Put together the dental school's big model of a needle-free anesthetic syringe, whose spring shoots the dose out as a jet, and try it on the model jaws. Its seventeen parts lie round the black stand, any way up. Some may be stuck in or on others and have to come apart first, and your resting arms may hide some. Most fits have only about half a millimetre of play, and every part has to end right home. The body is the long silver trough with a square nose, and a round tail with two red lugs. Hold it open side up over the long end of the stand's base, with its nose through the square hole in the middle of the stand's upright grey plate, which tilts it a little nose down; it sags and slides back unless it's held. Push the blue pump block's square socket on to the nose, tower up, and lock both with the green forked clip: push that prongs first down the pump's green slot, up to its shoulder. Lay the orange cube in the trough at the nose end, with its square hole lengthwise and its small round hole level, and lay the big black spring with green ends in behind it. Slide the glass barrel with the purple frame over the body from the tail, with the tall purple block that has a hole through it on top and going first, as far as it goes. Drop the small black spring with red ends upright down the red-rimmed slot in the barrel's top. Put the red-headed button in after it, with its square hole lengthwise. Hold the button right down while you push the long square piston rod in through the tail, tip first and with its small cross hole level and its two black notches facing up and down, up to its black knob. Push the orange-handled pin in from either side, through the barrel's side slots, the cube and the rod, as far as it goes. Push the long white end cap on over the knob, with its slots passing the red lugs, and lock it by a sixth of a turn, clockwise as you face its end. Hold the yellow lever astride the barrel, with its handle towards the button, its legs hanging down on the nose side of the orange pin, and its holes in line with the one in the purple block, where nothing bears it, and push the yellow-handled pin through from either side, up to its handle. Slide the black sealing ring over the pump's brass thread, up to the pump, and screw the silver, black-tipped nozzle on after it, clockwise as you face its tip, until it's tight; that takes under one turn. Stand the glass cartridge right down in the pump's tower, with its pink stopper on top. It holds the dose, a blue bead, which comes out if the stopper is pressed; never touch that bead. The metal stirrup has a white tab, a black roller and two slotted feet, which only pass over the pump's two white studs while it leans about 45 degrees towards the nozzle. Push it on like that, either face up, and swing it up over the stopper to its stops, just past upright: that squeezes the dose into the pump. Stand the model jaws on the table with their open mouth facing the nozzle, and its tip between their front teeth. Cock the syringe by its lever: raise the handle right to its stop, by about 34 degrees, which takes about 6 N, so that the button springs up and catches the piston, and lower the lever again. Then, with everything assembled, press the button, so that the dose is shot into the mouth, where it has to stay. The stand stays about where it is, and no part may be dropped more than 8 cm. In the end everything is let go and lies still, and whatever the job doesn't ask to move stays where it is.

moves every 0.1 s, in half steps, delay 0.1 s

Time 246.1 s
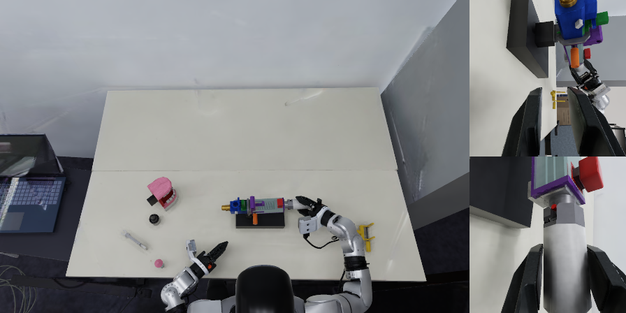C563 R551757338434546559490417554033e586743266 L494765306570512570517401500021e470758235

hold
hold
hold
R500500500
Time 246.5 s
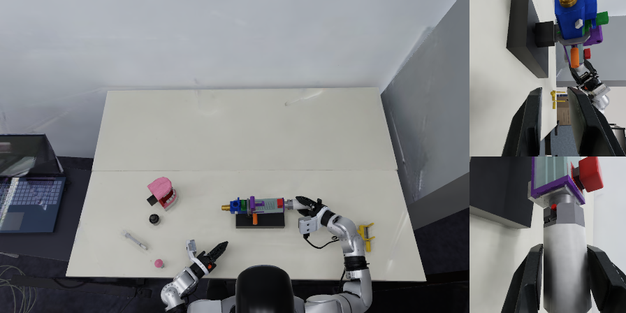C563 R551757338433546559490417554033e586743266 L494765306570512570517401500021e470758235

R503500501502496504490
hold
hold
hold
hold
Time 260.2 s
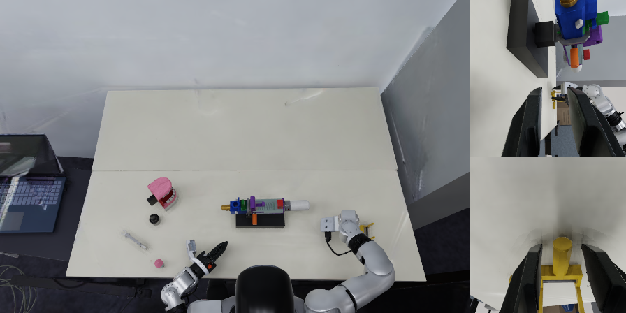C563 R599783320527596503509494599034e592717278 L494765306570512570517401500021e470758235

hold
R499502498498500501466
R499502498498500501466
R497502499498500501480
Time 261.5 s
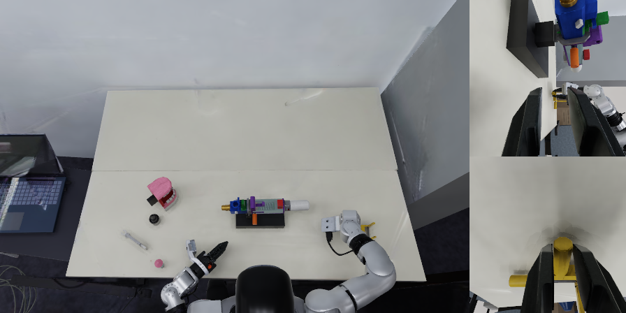C563 R599780320527596503508495600016e593716278 L494765306570512570517401500021e470758235

R499474503
R497486503
R499494503
R502494504
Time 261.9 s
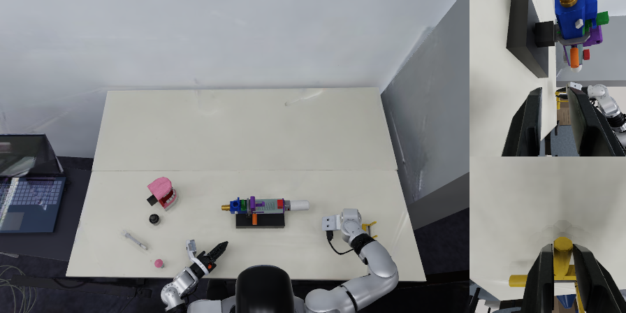C563 R599778320527596503509495599016e593714277 L494765306570512570517401500021e470758235

R500494504
R502494504
R502496504
hold
hold
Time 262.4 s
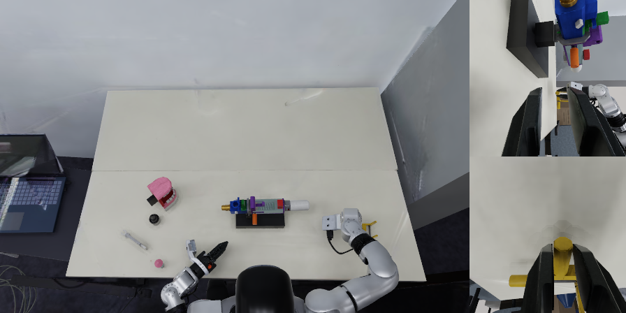C563 R599777320527596504509494599016e593713277 L494765306570512570517401500021e469758236

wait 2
R483488496499502507490 L502488499510506502507
R467476494497502512490 L503476497519512505507
R443462487492504523490 L512466497534520508500
R426454484491506530490 L516462497541526509500
R399450477487508540490 L519470499553532512500
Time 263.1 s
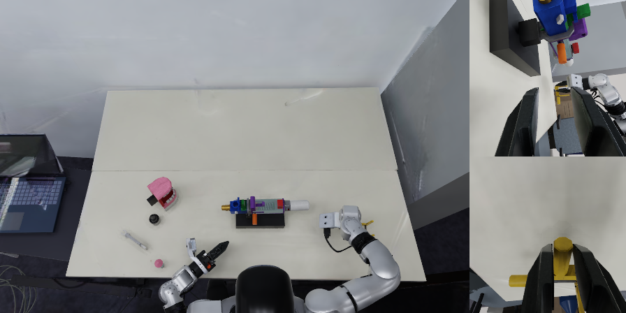C563 R592771319517599500512498599016e593711277 L496760306577502564518403481027e467757238

R377450476485510547490 L519480499560536514500
R362454476482510551490 L514490496565538514500
R353458475483510553490 L508496492563538517500
R350462474483512553490 L512494488559536516500
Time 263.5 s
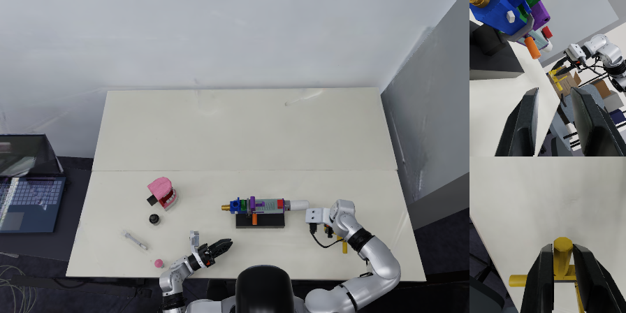C563 R569763316488599492517510598016e592710280 L498756305590488543516419444027e462756243

R352462474483512553490 L519492488556532513500
R351460476484512555490 L532490489546526511500
R352458478486510558490 L540490492540522511500
R353456475484512565490 L543490495530516509500
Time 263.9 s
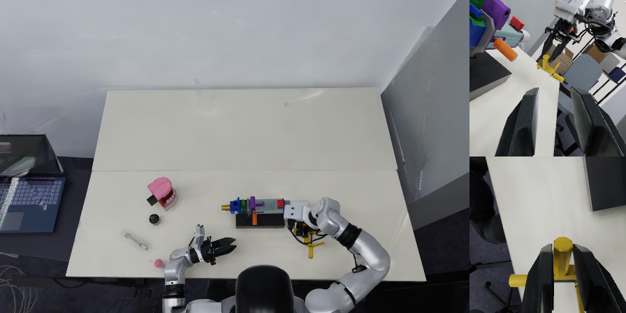C563 R543756312456589485517525595016e587715285 L503754303596485523509439421027e460756248

R359454475483512572490e472562516 L542490497524512505500
R375454477483512577490e479570502 L526494500514506503500
R395454482483512577490 L512496502508502503500
R424464489485510572490 L502498504
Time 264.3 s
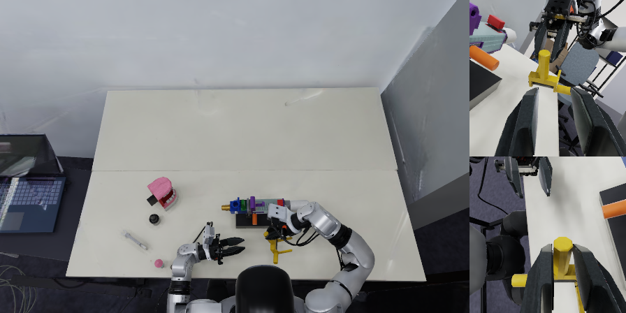C563 R520751308422560481511542590016e583726286 L508753302598484516505447416027e461757250

R446468495488508564490 L502498504
R471480499491508551490 L500498506
R482484499493506546490 L500498506e489494505
R492490497494504537490 L500498504e488494503
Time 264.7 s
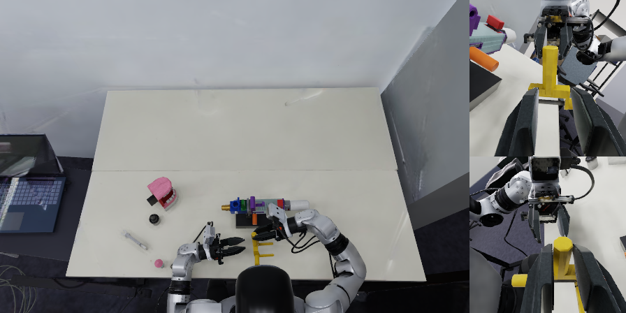C563 R514748307406530484501551586016e582736281 L509753302598486516506448415027e461757250

R497492497496502532490
R497496499497500519490
R497496499499500509490
R497498497
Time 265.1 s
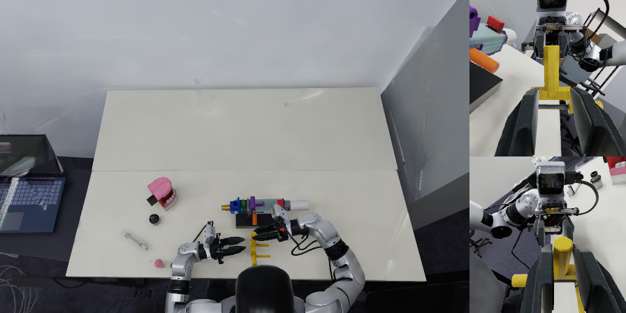C563 R514747308403518485496553585016e582740278 L509753302598485516506448415027e460756251

R496498495
R495498493
R495498493
R498498494
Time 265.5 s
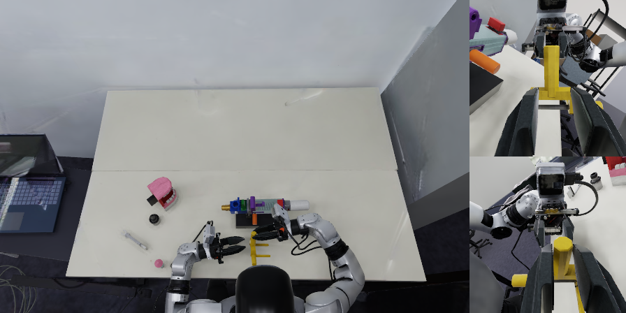C563 R513747307403517485496552585016e582740278 L509753303598485516506448415027e460756251

R498498496
hold
hold
hold
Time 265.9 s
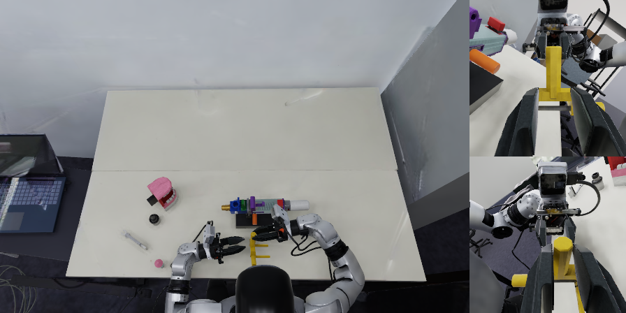C563 R513747307403517484495552585016e582740278 L509753303598485516506448415027e460756251

hold
L512500503
L525498507499502498500
L521498504
L522500501
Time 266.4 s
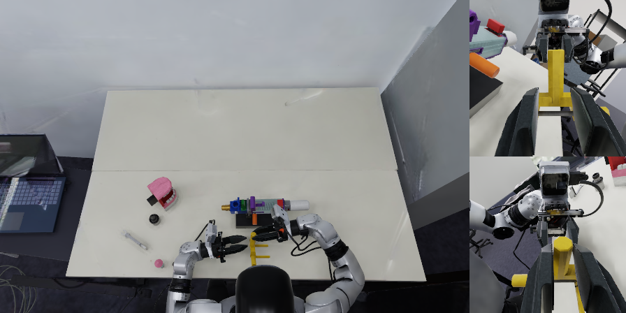C563 R513747307403517484495552585016e582740278 L511752304598484515505448414027e461756252

L522500501
L525498502
L517498499
L515500500
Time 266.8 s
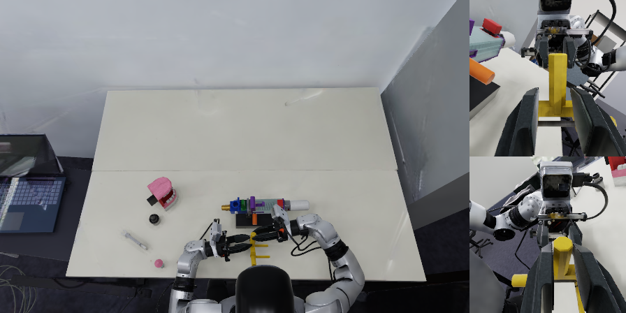C563 R513747307403517484495552585016e582740278 L514752304598484515505448415027e462757253

L517498499
L520498500
L520498500
L515498500
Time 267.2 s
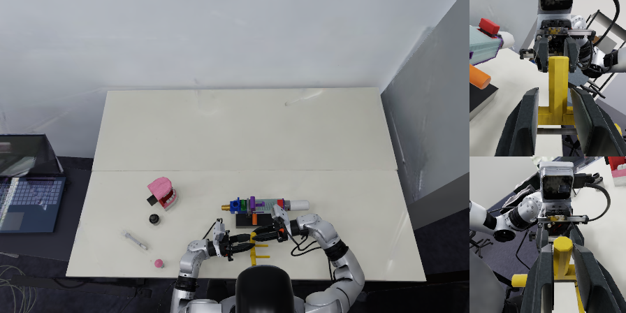C563 R513747307403516484495552585016e582740278 L517752305598484515505448415027e463758253

L510500498
L506500498
L506500498
L504500498
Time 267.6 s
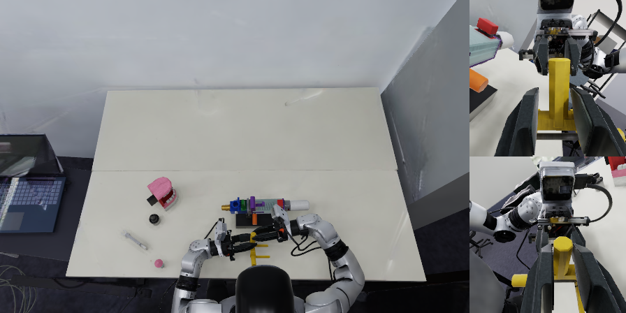C563 R513747307403516484495552585016e582740278 L517752305598485515505448415027e464758254

L504500498
hold
hold
L501498497
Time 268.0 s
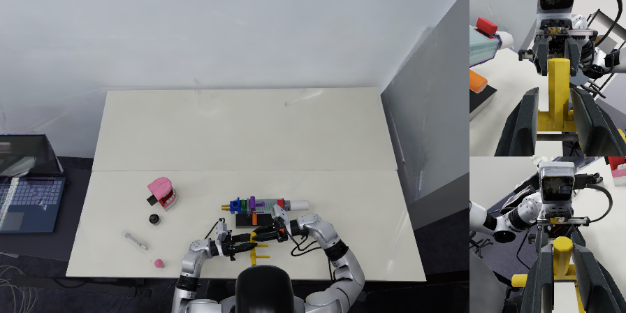C563 R513747307403516484495552585016e582740278 L518752305598485515505448415027e464758254

hold
hold
hold
hold
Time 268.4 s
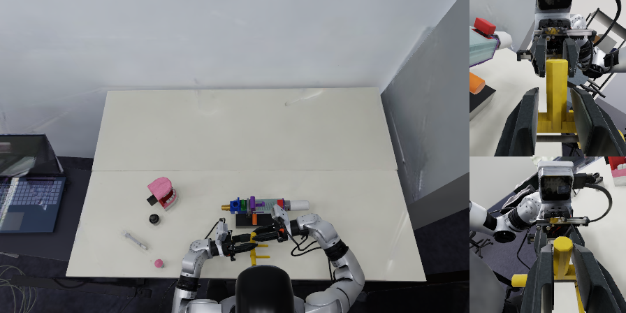C563 R513747307403517484495553585016e582740278 L518751304598485515505448415027e464758254

hold
L498500501500498500472
L498500501500498500472
L497500499500498500485
L498500501500500500485
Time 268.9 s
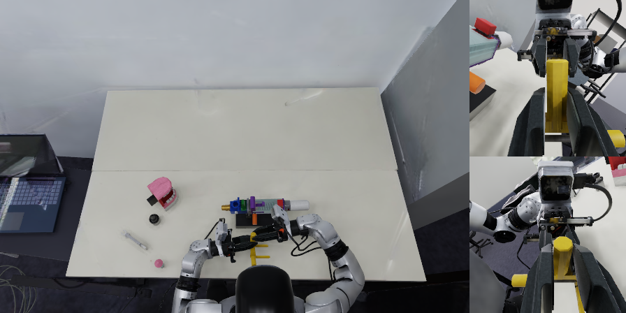C563 R513747307403516484495552585016e582740278 L518751304598485515505448415015e464758254

L500500500500500500485
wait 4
R501500502500500500514
R501500502500500500511
R500500500500500500508
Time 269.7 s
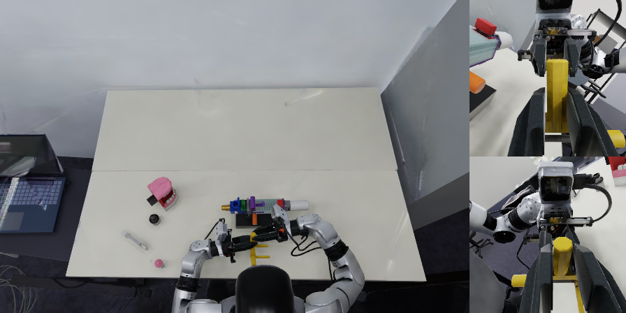C563 R513747307403516485495552585025e582740278 L518751304598485516506448415015e464758253

hold
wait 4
R512500502
R521498504
R526496506
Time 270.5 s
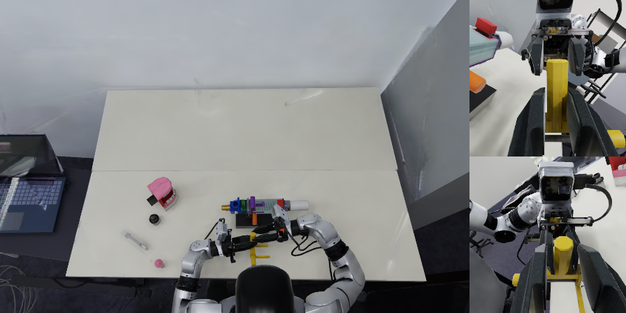C563 R515747307403516483494552585025e582740278 L518751304598485516506448415015e464758253

R518498507
R515500505
R518502506
R520502507
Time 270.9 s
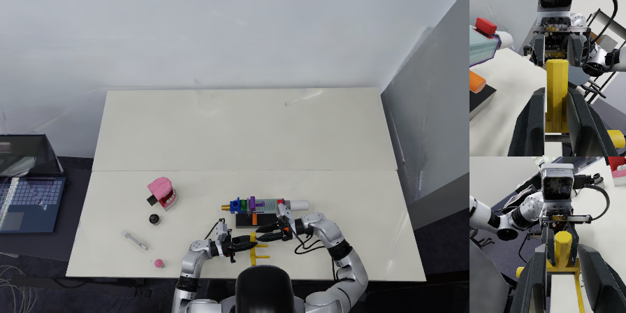C563 R517746307403516483494552585025e584738277 L518751304598485516505448415015e464758253

R520502507
R520502507
R516502506
R510504504
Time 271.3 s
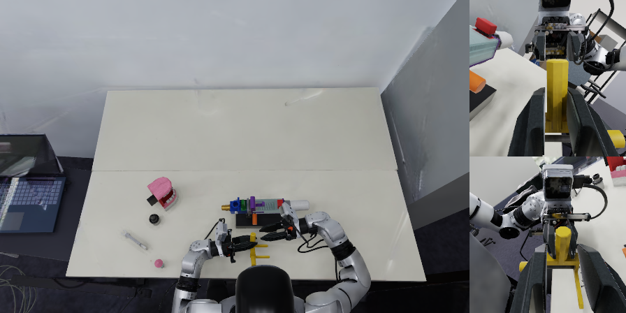C563 R520745308403515483493552585025e585737277 L518751304598485516505448415015e464758253

R506506504
R506506504
R504504505
R503504503
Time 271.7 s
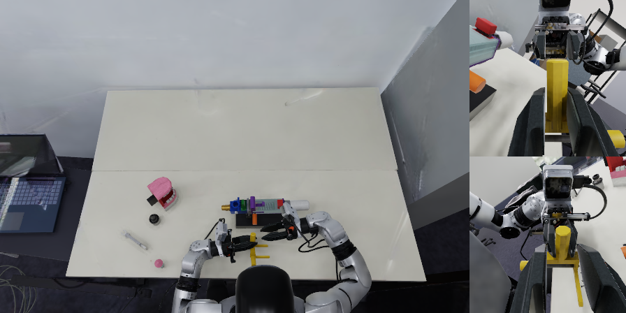C563 R520745308403515483494552585025e585737277 L518751304598485516505448415015e464758253

R503504503
R503504501
hold
hold
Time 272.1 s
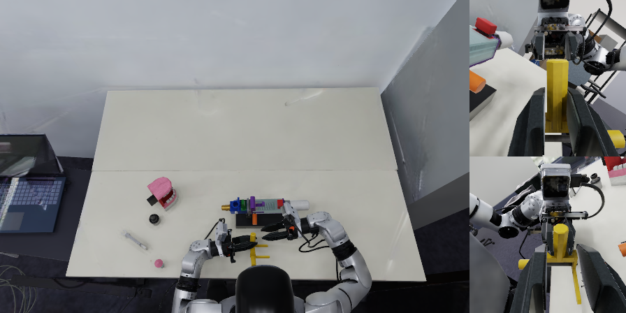C563 R521746308403516484495553585025e586737276 L518751304598485516505448415015e464758253

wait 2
R523496492508502499500 L489484500497498499490
R544492486518504501500 L481470501494498500490
R566484476533506501500 L464448502494494502490
R572478474544506505500 L453436502493492505490
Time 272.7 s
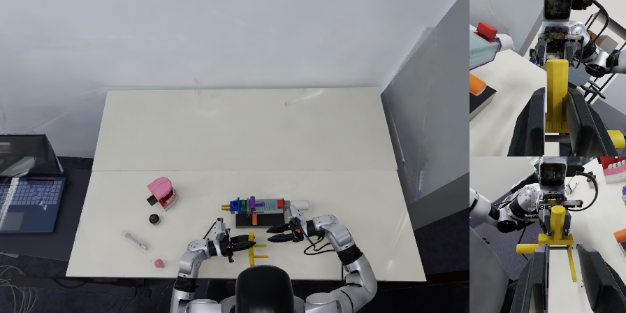C563 R528746306402518489498547588025e590736269 L515747304598487517507446416015e461756255

R570472470561506505500 L446414516496488510490
R566466472576508505500 L442400531499484518490
R541462485587510505500 L474410563486490519490
R521462498591510505500 L509430587472494516490
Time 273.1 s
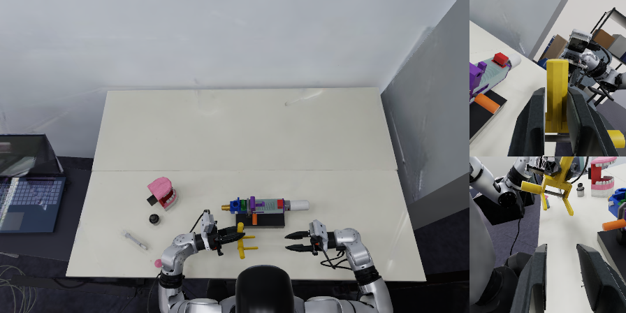C563 R540742301401517502504511599025e594735257 L507731310597497524519448417015e457750265

R512456529586512503500 L550466594458502513490
R518452553579516501500 L573498584450506515490e537434608
R519450566567518500500 L583520567458508518490e538442580
R518454564556520500500e492506534 L580524555468506518490
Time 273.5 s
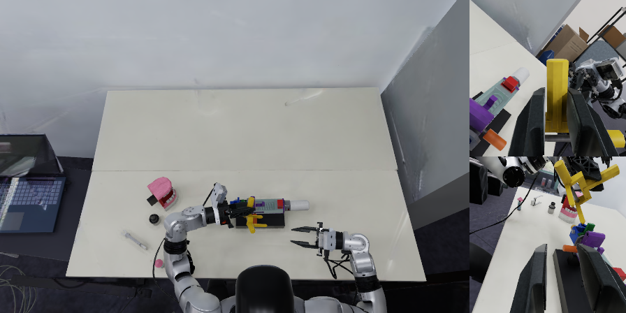C563 R542733308402510517512462592025e592739255 L519726325597512519523433429015e462740285

R495464550544516501500e494506526 L571520544480502515490
R474474537535512500500 L561518537487500516490
R459486522524508501500 L548514532493498514490
R457492512517504499500 L544510527497498512490e525468522
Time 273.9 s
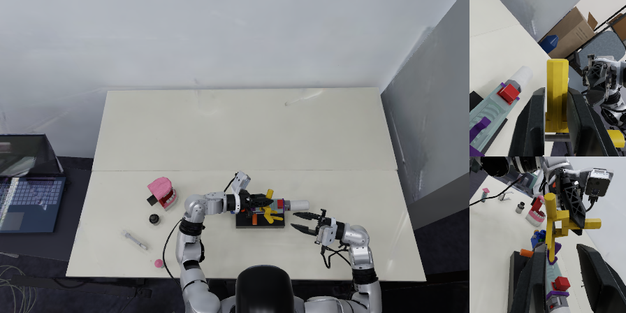C563 R540728316404504527520442579025e590741259 L531729331596523515527430434015e468733293

R471496504509502501500 L526506520499498507490e510478513
R485500500 L512498512
R493502499 L502492506
R495502498 L500486506
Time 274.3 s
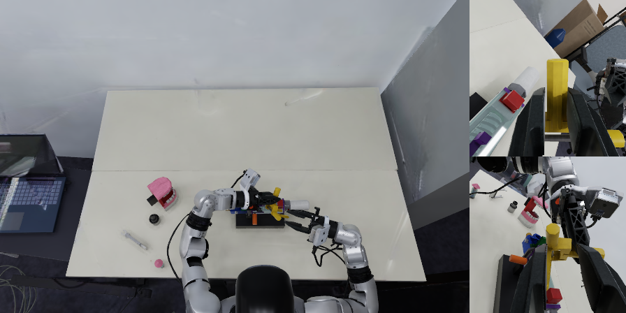C563 R537727317404503529520438576025e589742260 L534732332595528514531430436016e470731295

R495504498 L500484504
R495504498 L500486504
R497504499 L500488504
L500490504
